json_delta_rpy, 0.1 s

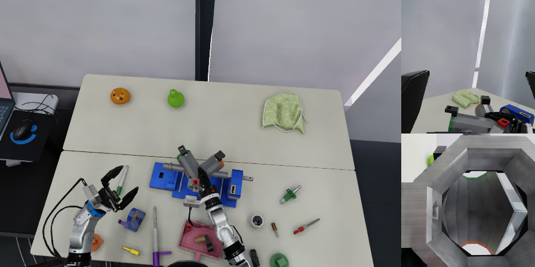R 395 3 141, 91 42 0, -1 1 100, 56. L 303 203 311, 64 -68 35, -75 -65 11, 81. Camera 39 -18 1109, 47 3 -88, 6 -100 0

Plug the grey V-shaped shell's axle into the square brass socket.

{"right": {"position": {"x": -0.7, "y": -1.5, "z": 0.0}, "rotation": {"roll": 0.0, "pitch": 0.0, "yaw": 0.1}, "grip": 0.18}, "left": {"grip": 1.00}}
